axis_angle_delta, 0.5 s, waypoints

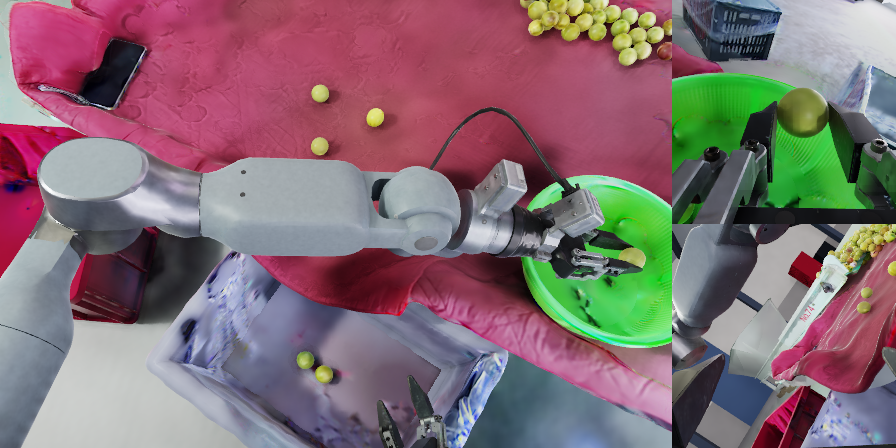R 288 -107 449, 72 67 17, 49 -32 -81, 101. L 545 -328 523, 24 -93 -27, -89 -33 33, 32. Camera 238 -53 1166, 31 14 -94, 37 -93 -1

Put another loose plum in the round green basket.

right position: 0.0 0.0 0.0
left position: 0.0 0.0 0.6; rotation: 0.78 -0.54 0.31 0.1; gripper: 5.7
